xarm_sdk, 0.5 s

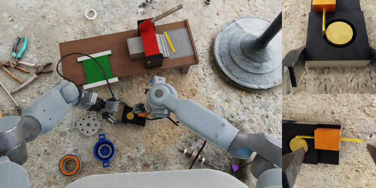R 367 -28 58, 5 15 -99, -15 -98 -16, 81. L 374 53 16, -16 -74 -65, -97 23 -2, 70. Camera 104 7 1197, 29 -2 -96, -5 -100 0
right.set_servo_cartesian([366.8, -28.2, 58.5, -170.7, -1.6, -9.0])
right.set_gripper_position(679)
left.set_servo_cartesian([374.4, 52.6, 15.9, -178.6, -49.4, -104.4])
left.set_gripper_position(588)

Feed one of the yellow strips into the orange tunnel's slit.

right.set_servo_cartesian([370.7, -31.2, 50.9, -172.6, 0.1, -12.9])
right.set_gripper_position(690)
left.set_servo_cartesian([369.4, 59.4, 9.3, -179.8, -48.5, -103.2])
left.set_gripper_position(242)
